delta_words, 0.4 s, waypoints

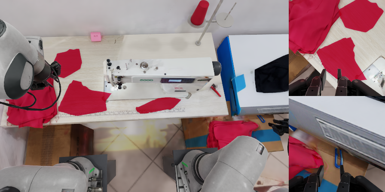R 775 965 157, -24 88 41, 87 1 50, 36. L -351 668 271, -8 99 6, 66 0 75, 26. Camera 926, 3 95 31, 100 -4 0

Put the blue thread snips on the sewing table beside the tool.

R right 10 down 23 away 7 ccw 1 open 1 L right 0 open 1
